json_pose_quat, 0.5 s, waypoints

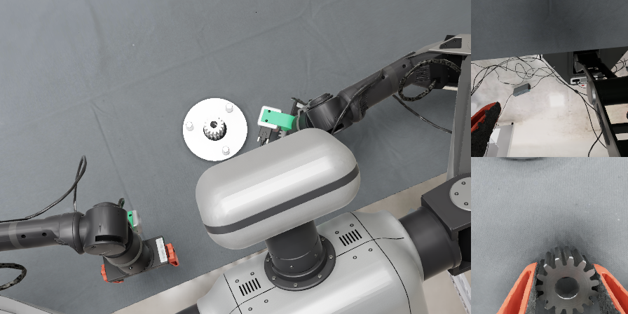R 279 -135 19, 17 19 -97, 76 -65 0, 42. L 129 229 166, -29 -4 -96, -11 -99 7, 97. Camera 67 83 1316, 16 -7 -98, -40 -92 0
{"right": {"position": [0.279, -0.135, 0.019], "rotation": [0.053, -0.900, -0.416, -0.117], "gripper": 0.042}, "left": {"position": [0.129, 0.229, 0.166], "rotation": [0.027, 0.987, -0.059, -0.144], "gripper": 0.097}}

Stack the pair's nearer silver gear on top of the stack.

{"right": {"position": [0.277, -0.134, 0.052], "rotation": [0.057, -0.900, -0.415, -0.117], "gripper": 0.028}, "left": {"position": [0.128, 0.229, 0.166]}}
